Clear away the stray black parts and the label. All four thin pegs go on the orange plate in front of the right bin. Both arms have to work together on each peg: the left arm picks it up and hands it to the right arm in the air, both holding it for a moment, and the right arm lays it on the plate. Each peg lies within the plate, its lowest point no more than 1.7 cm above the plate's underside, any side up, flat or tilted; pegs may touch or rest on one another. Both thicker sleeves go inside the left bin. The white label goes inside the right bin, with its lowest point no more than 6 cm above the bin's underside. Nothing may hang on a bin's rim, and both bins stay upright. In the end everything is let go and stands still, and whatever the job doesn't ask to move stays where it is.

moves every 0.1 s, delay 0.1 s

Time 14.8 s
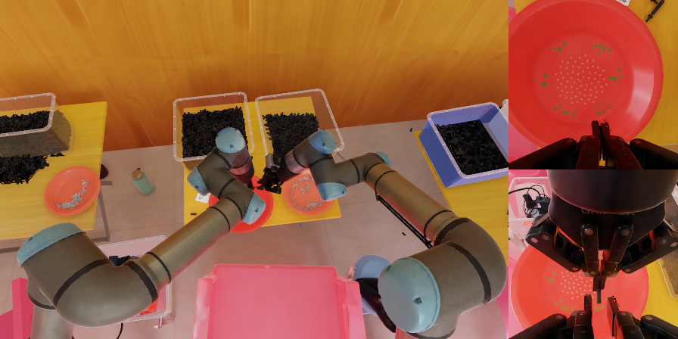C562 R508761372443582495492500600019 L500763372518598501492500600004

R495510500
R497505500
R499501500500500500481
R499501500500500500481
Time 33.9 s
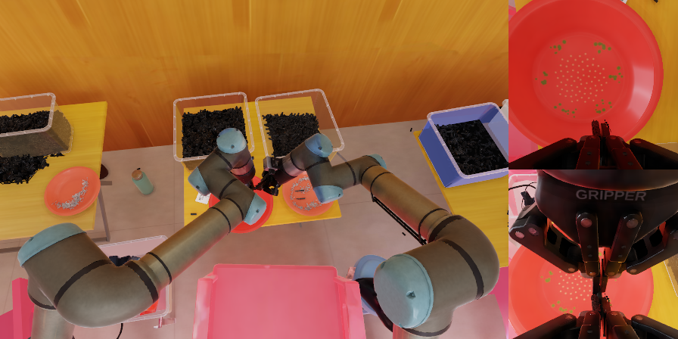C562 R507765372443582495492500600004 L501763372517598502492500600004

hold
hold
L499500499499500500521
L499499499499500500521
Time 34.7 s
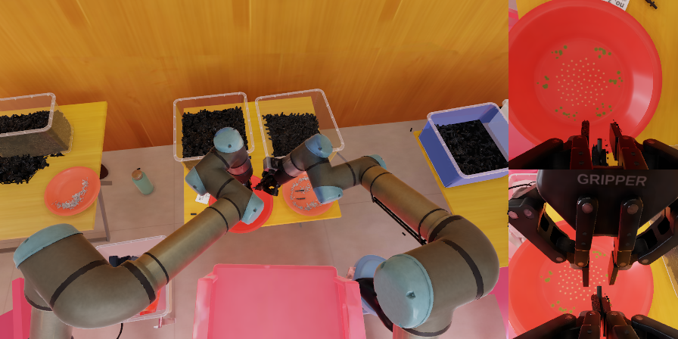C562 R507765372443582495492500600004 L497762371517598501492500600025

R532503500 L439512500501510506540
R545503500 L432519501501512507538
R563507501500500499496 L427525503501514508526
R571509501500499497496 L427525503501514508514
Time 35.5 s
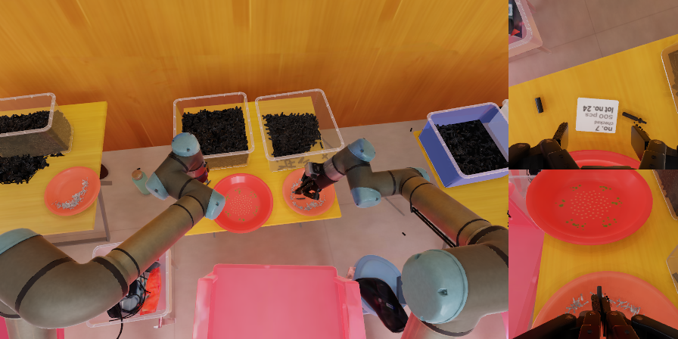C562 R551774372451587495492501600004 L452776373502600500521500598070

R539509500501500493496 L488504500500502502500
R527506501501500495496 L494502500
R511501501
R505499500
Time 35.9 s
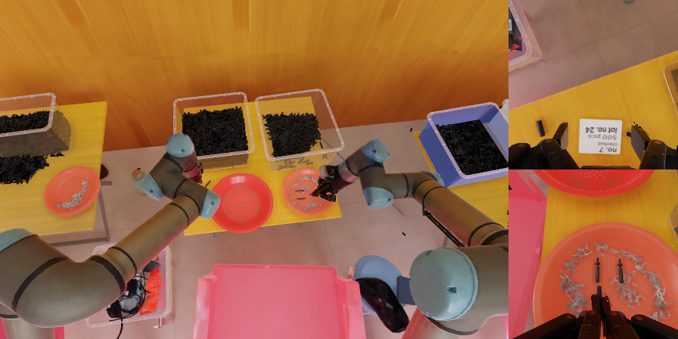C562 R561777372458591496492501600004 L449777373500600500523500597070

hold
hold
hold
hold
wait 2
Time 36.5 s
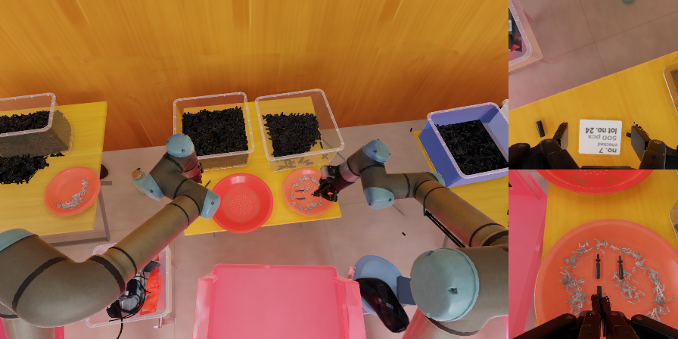C562 R562776372458591496492501600004 L449777373500600500523500597070

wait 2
R500504500 L499506500500502500500
R500509500 L499511501
R500515501 L498518503
R500519500 L497521504500501500500
R500516500 L497520503
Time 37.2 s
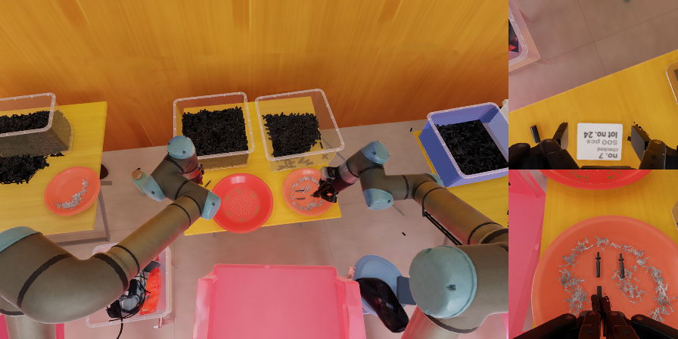C562 R562780372458591496492500600004 L449782374500600500525500597070

R500512500 L499515501
R500506500500500500514 L499508500
R500504500500500500512 L499504500
R500501500500500500512
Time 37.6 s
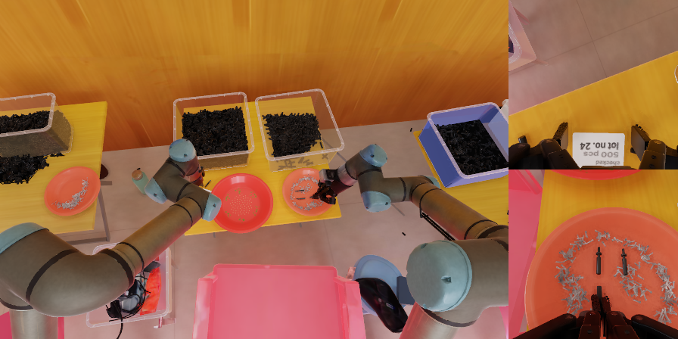C562 R562783372458591496492500600010 L448786374500600500525500597070

hold
hold
hold
hold
L500500500500500500478
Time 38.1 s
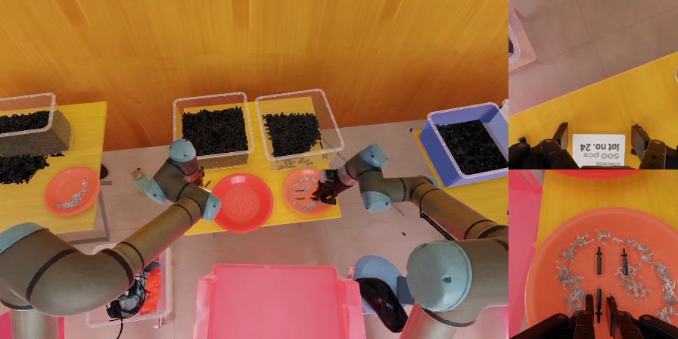C562 R562783372458591496492500600016 L448786374500600500525500597070

L500500500500500500478
L500500500500500500478
L500500500500500500492
L500500500500500500492
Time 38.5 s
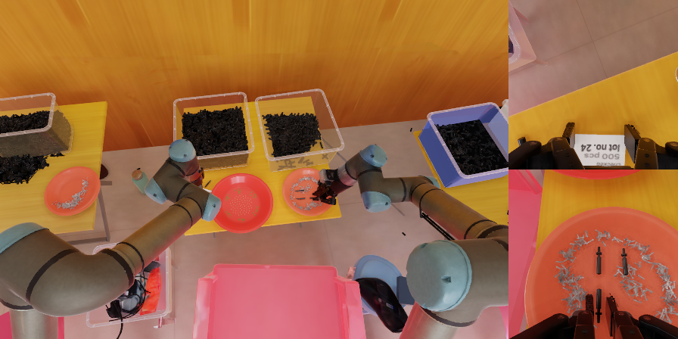C562 R562783372458591496492500600016 L448786374500600500525500597056

L500500500500500500492
R500494500 L500495499
R500488500 L500490499
R496472500 L501477496
R493460501 L502467494
R474460500500500503540 L510465495501499499490
R459468500500500504540 L517471497501498498490
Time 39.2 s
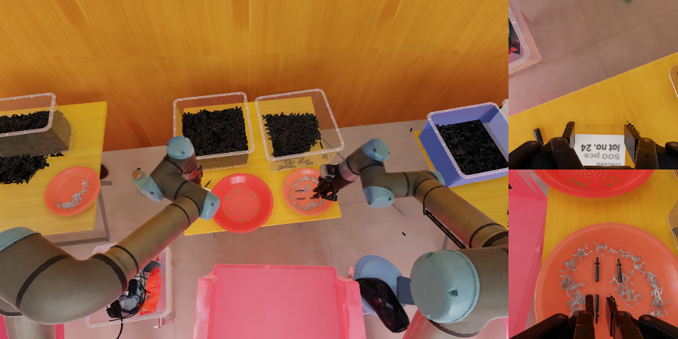C562 R560773372458591496492501600017 L448779373500600499525501597056

R439477499499500506540 L536479499500494496490
R432482499499500506540 L549483500500491495490
R426485498499500508540 L565485501500488494490
R426485499500500508528 L569486500500488494490
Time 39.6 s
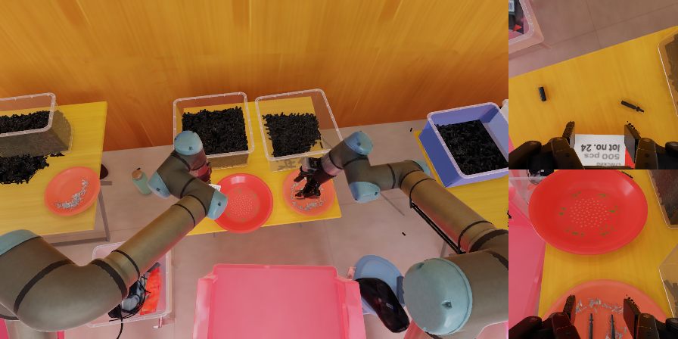C562 R539764372451587496492501600060 L461771372504600500517500599056

R434486499499500507516 L573485500499487493490
R442488499499500505500 L572485500499487493490
R461492499499500503500 L563487500499488494490
R473495499500500502500 L555489499500490495490
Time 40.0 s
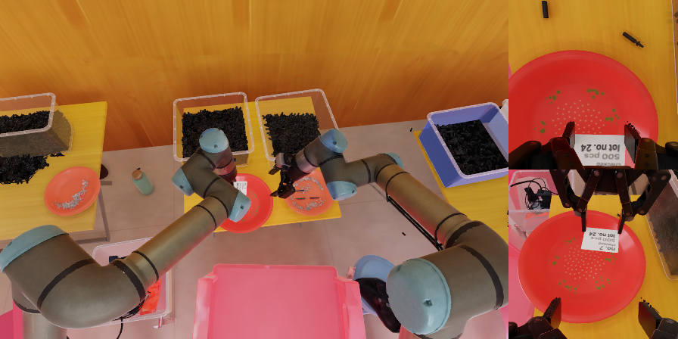C562 R516759373444583495492501600082 L487766372513599500501500600056

R489498499 L537493499500494496490
R494499499 L526495500500496497490
L511497501
L506498500
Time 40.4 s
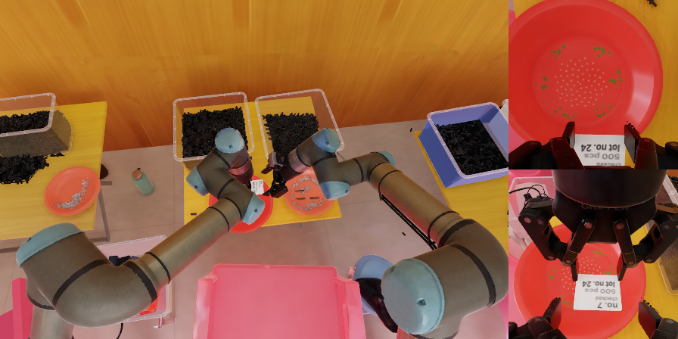C562 R511759373443582495492501600082 L500764371517598501493500600056

hold
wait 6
R498503500500500500492
R496507500500500500492
R492511500500500500493
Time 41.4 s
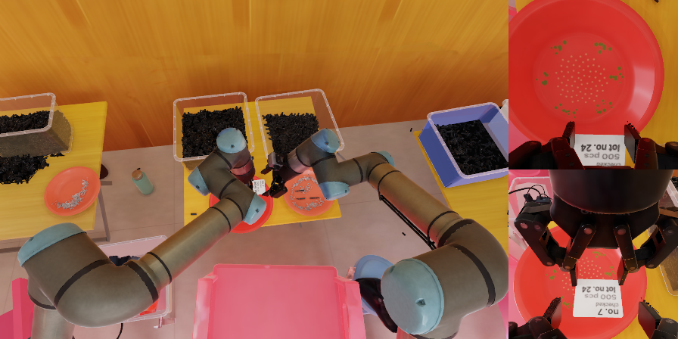C562 R511759372443582495492501600078 L501763371517598501492500600056

R491513500
R492512499
R494510499
R497505500
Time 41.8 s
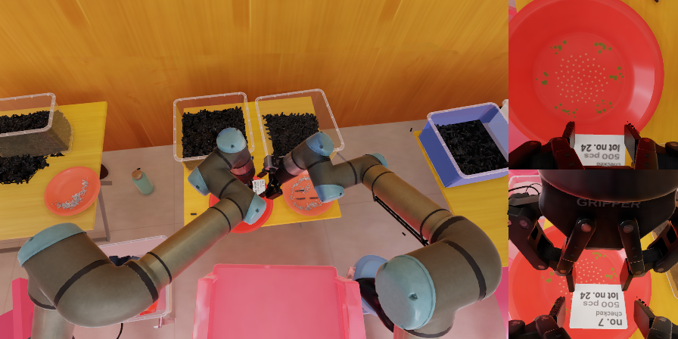C562 R507764372443582495492500600074 L501763371517598501492500600056

R498504500
R500501500500500500470
R500501500500500500470
R500500500500500500471
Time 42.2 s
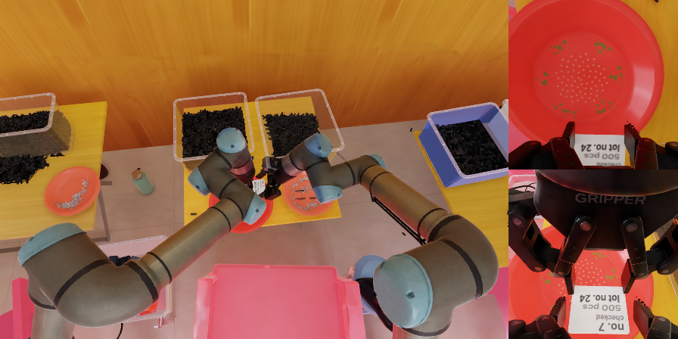C562 R507765372443582495492501600065 L500763371517598501492500600056

R501500500500500500486
R501500501500500500488
R501500501500500500488
R501500500500500500487 L501499499500500500523
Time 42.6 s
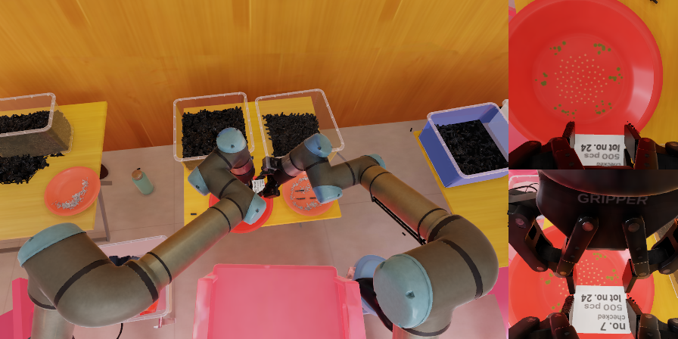C562 R506765372443582495492501600057 L500763372517599501492500600056

L500499500500500500523
L494497499500500500523
L486495499500500500514
R504494502 L470497500499493501460
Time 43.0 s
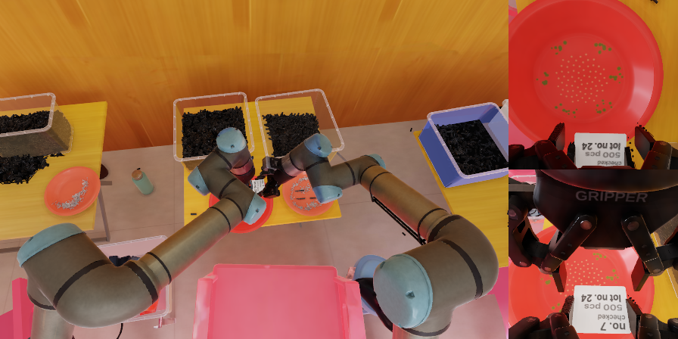C562 R506765372443582495492501600057 L500763371517598501492500600078

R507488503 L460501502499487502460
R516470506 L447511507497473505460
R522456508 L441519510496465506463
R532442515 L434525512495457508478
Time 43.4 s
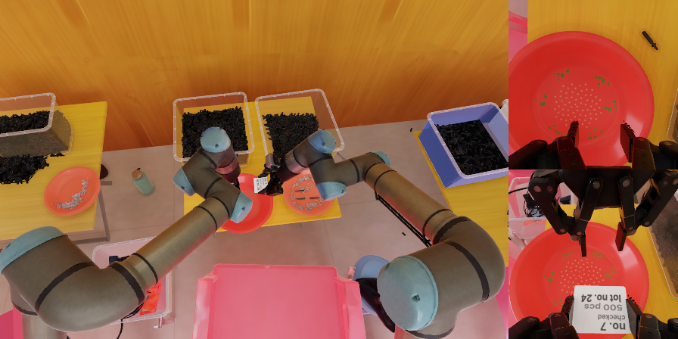C562 R510759373443582494492501600057 L485764373513599502470502596043

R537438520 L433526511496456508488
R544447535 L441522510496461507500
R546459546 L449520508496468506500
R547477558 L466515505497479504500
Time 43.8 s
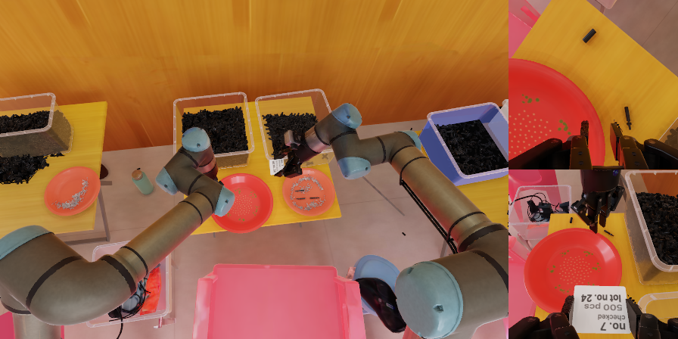C562 R524739382443582495492501600057 L463772377503600502426501568026

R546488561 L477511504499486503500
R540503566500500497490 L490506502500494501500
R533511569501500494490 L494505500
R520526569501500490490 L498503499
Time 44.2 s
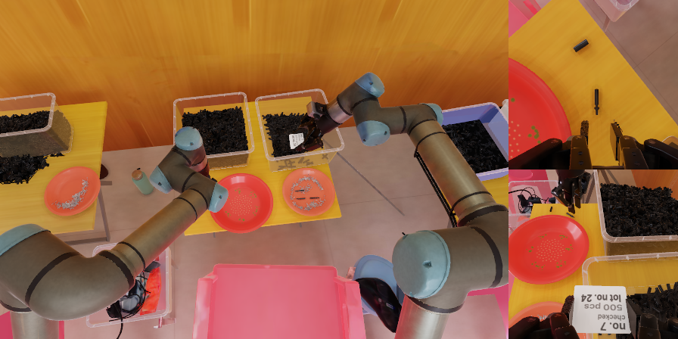C562 R542736408446584495492500600057 L455774379500600500416500555026

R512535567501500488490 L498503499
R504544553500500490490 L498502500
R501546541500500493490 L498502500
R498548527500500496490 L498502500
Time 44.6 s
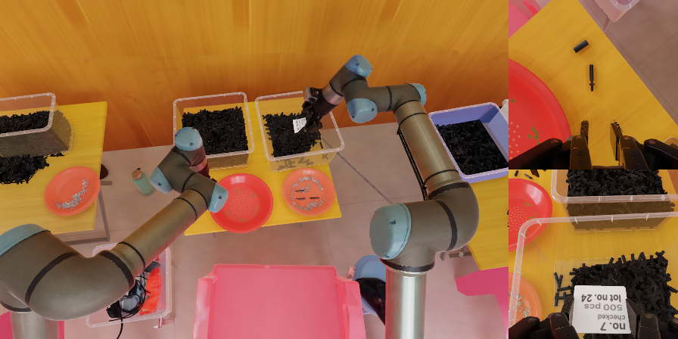C562 R545747428456589496492500600057 L455775378500600500416500555026

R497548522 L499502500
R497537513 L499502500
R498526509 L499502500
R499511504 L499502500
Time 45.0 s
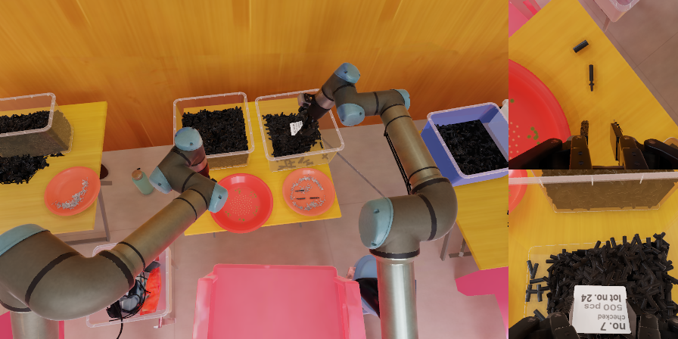C562 R545763435458591496492501600057 L455775378500600500416500555026

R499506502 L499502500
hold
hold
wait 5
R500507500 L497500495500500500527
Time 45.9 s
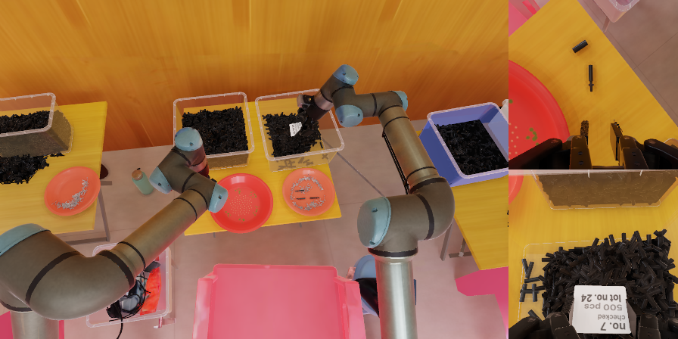C562 R544765436458591496492501600057 L455775378500600500416500555026

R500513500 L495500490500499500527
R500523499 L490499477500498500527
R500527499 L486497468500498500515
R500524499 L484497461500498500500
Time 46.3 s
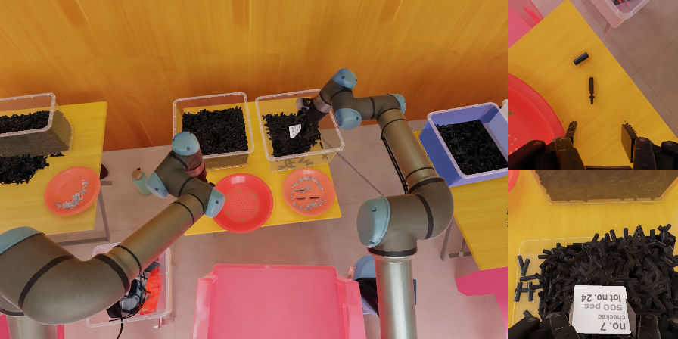C562 R544770436458591496492500600057 L452776373500600500415500553052

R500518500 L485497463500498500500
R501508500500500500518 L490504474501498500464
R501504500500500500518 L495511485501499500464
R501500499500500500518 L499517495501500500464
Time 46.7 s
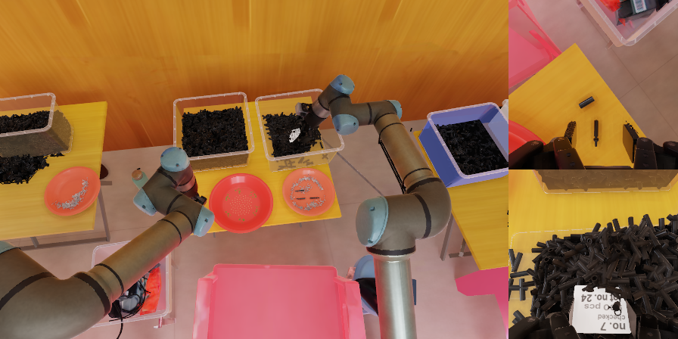C562 R544776436458591496492500600061 L446777361500600500414500551046

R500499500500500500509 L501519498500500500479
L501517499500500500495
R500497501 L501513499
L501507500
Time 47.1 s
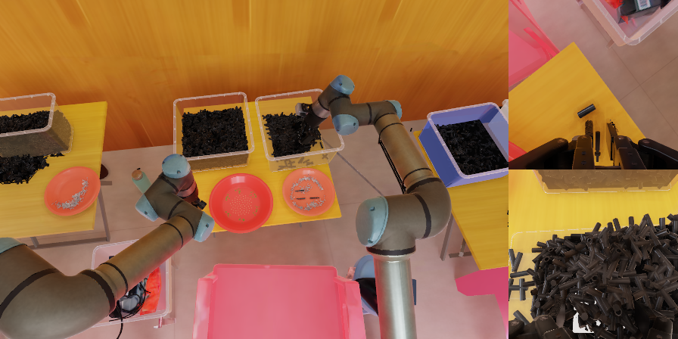C562 R544776436458591496492500600075 L446783360500600500414499551017

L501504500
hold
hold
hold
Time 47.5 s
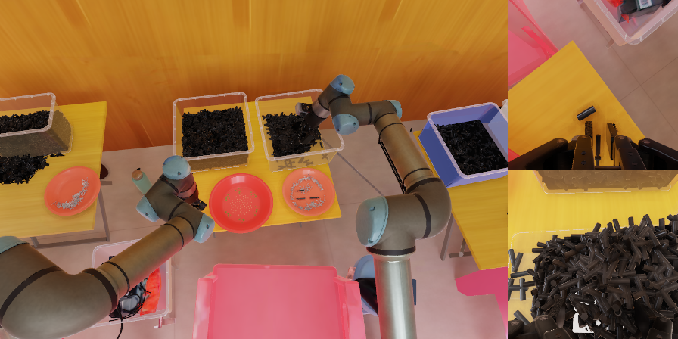C562 R544776436458591496492501600075 L446785360500600500414499551018

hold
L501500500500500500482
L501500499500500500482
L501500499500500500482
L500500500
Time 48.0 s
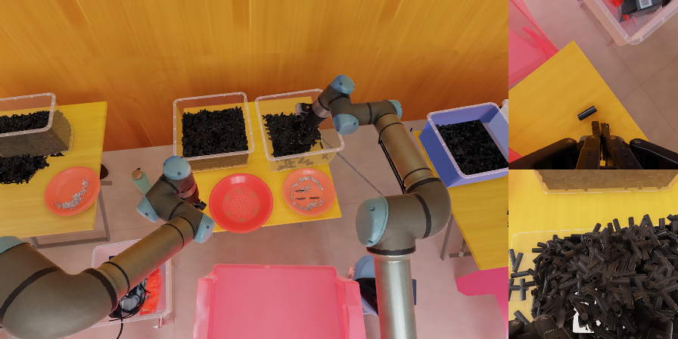C562 R544776436458591496492501600075 L446785360500600500414499551004

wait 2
R501494499 L500493500
R501488498 L500486500
R501470495 L501472501
R502455493 L502462502
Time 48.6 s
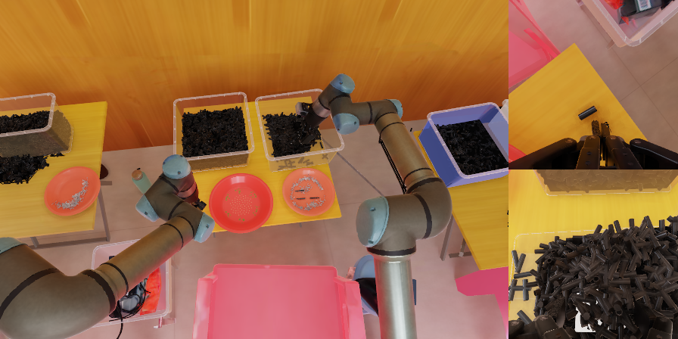C562 R544774435458591496492501600075 L446782360499600500414499551004

R502438490 L512466504501506498496
R503430489 L522477506501511497496
R506432481 L541486509502521496496
R510439473 L552488512503526496496
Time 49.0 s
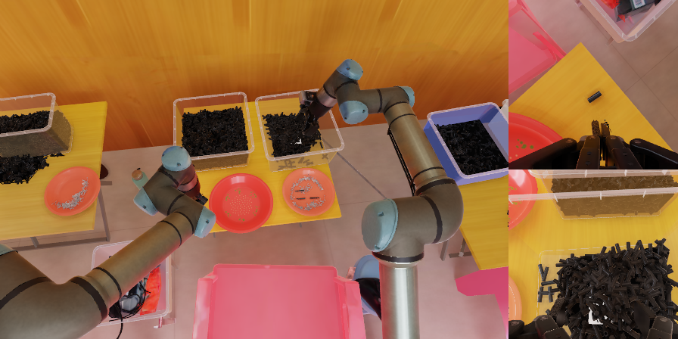C562 R545753431458591496492501600075 L452772361502600501419501559004

R516459456 L566489514504533495496
R521473444 L571488516504536494496
R525485434 L573487517504537494496
R526487433 L570487516503536494496
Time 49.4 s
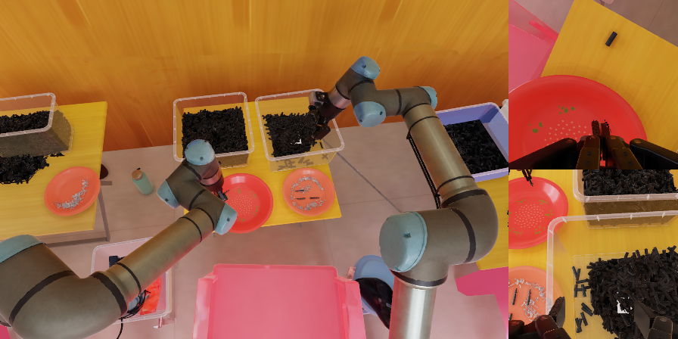C562 R551739414458591496492501600075 L475768366509600503450502587004

R515495436 L560490513503530495496
R503500441500500502500 L551492511502526496496
R479510453500500504460 L533495507502517498496
R462517461500500505460 L522495505501511499496
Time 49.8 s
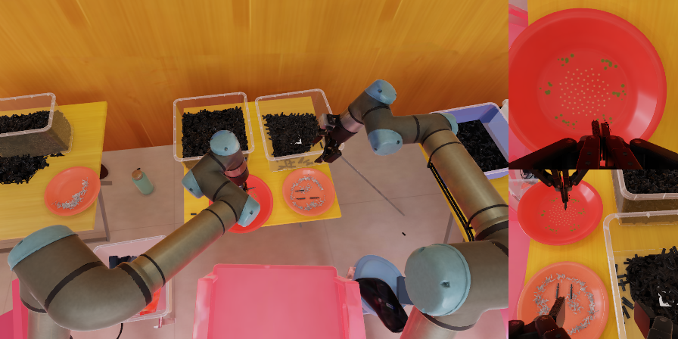C562 R554739389456590495492501600073 L498764371517599501488501599004

R444524470500500506460 L509498502501504499496
R439526474500500506470 L504499501
R435528476500500507485
R436531476499500507495
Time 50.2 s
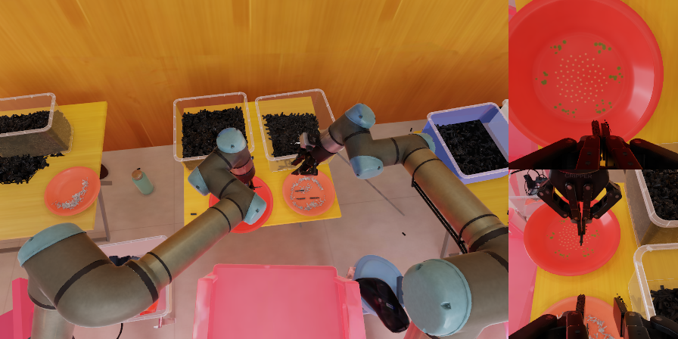C562 R535747381450587496492500600030 L500763371517598501492500600004

R444527479499500506500
R451523482499500505500
R467515488500500503500
R478511491500500503500
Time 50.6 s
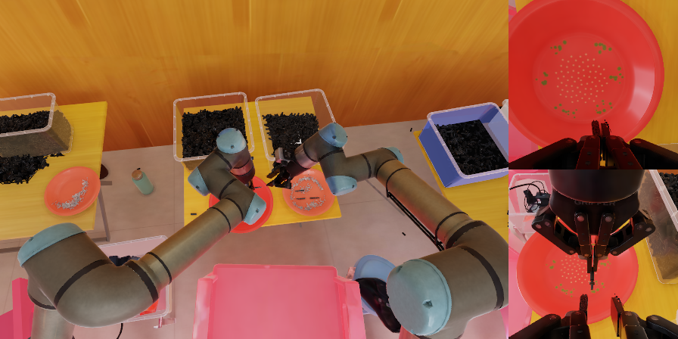C562 R515756374444583495492500600027 L500764371517598501492500600004

R491505496
R496502497
hold
hold
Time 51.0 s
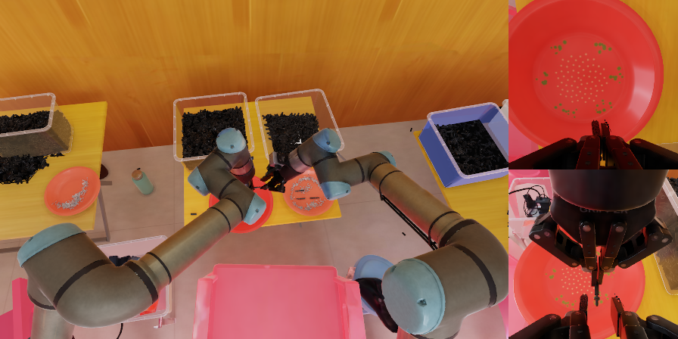C562 R511758373443582495492500600027 L500763371518598501492500600004

R495506498500500500492
R491512498500500500492
R489516498500499500492
R490515498
R493509499
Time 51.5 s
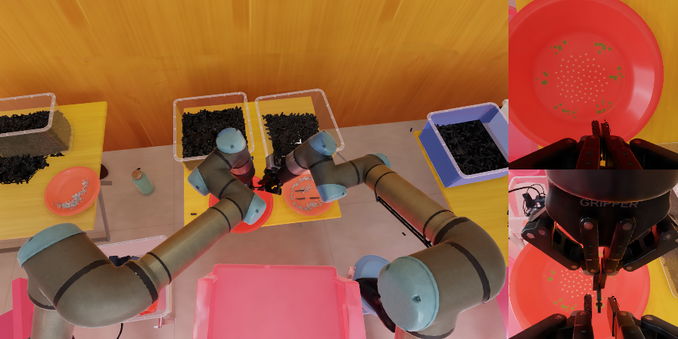C562 R509762372443582495492500600019 L500763371518598501492500600004

R496504500
R499501501500501500481
R499501501500500500481
R500501500500500500482
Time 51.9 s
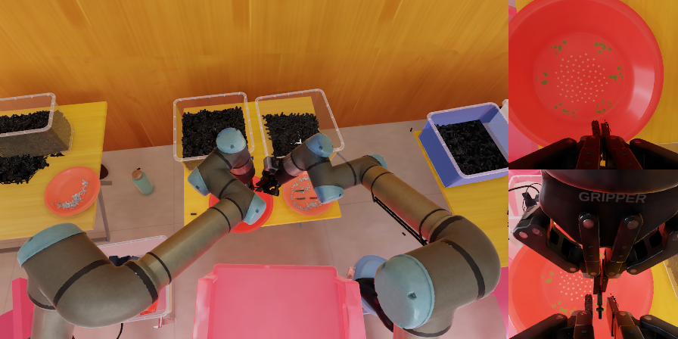C562 R507764372443582495492500600011 L500763371518598502492500600004

hold
hold
hold
hold
L500499500500500500521
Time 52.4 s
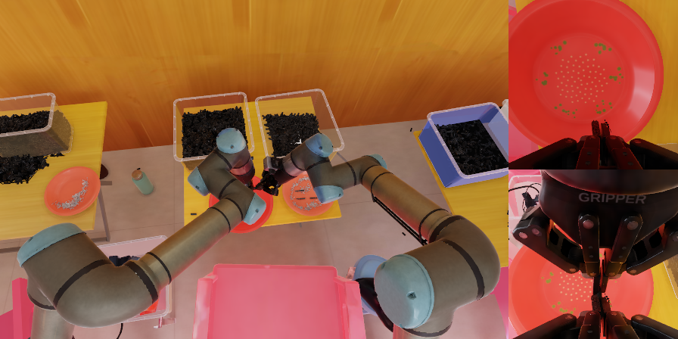C562 R507764372443582495491500600004 L500763371517598501492500600004

L500499500500500500521
L493497500500500500521
L486495499500500500510
R507501501 L467498493500501502529
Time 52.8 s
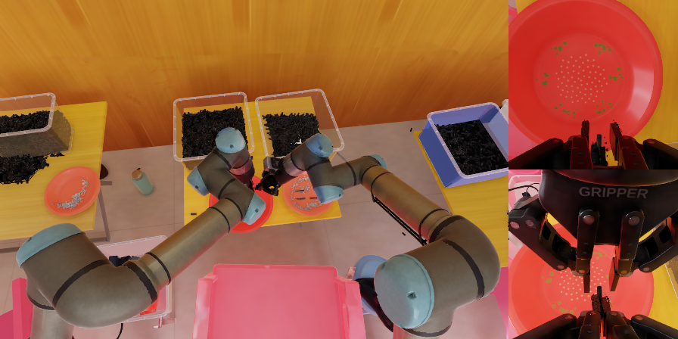C562 R507764372443582495492500600004 L499763371518598501492500600025

R513502502 L453503487500501504529
R532503505 L437512480500502506529
R544504508 L432519476499502507520
R563508511500500498496 L427524473499502507508
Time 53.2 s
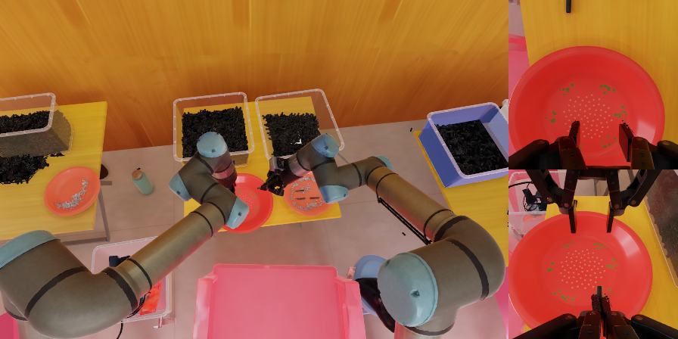C562 R515766373443582495492501600004 L481765366513599501494500600049

R569511512501500497496 L427524473500502508500
R575514512501500493496 L434521476500502507500
R574516512501500492496 L442518479500502507500
R566516510501500490496 L460513485499501504500
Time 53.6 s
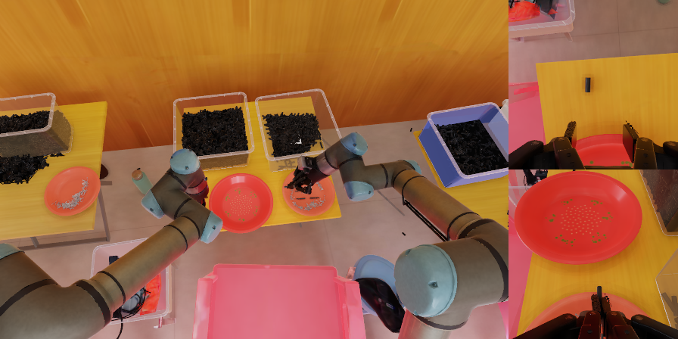C562 R540771377448585495492501600004 L456773357503600500496500600053

R558515509501500491496 L473509490500501503500
R539510506501500493496 L488504496
R527506505501500495496 L494502498
R511501502
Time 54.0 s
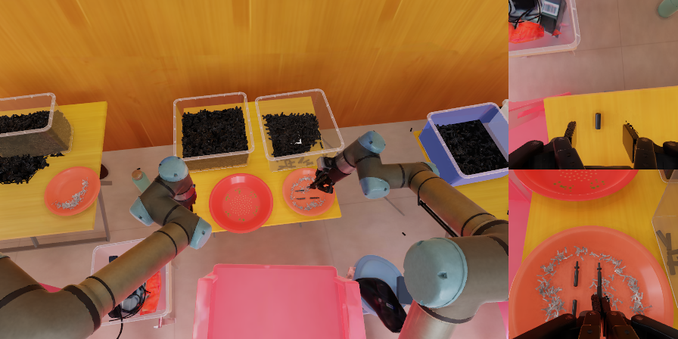C562 R559776379457590496492501600004 L447776354500600500498500600053

R504499502
R500498501
hold
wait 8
R500504500 L500506501500500500470
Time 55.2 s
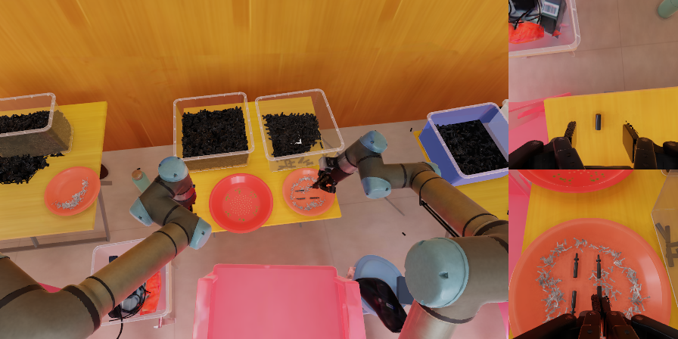C562 R561776380459591496492501600004 L447776354500600500498500600053

R500508500 L500511501500501500470
R500515499 L500519500500501500471
R500520498 L500522499499501500486
R500518498 L500519500
